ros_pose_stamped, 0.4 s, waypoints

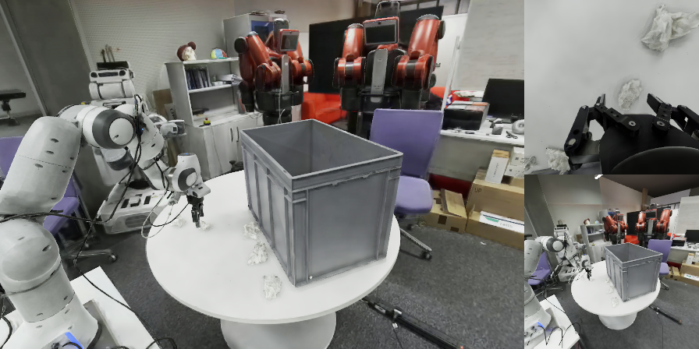R 571 203 45, 0 0 -100, 69 73 0, 86. Camera 57 -757 742, 64 65 -41, 68 -73 -7
pose: {position: {x: 0.5712, y: 0.2033, z: 0.0449}, orientation: {x: -0.370, y: -0.929, z: 0.001, w: 0.001}}
gripper: {position: 0.0865}

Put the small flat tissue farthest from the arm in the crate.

pose: {position: {x: 0.5828, y: 0.2083, z: 0.0174}, orientation: {x: -0.372, y: -0.928, z: 0.002, w: -0.003}}
gripper: {position: 0.0868}
